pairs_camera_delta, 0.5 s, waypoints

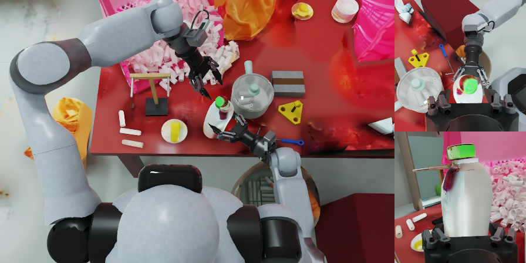R 71 -53 1192, -75 -54 38, 66 -66 37, 79. L 58 -131 1041, 49 59 65, -54 79 -31, 66. Camera 1208, 1 -36 -93

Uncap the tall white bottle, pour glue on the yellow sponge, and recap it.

R: position x=+0 y=+0 z=+0 grip=-40 | L: position x=+18 y=+28 z=+24 rotation rx=+0.0 ry=-0.2 rz=+0.2 grip=-1
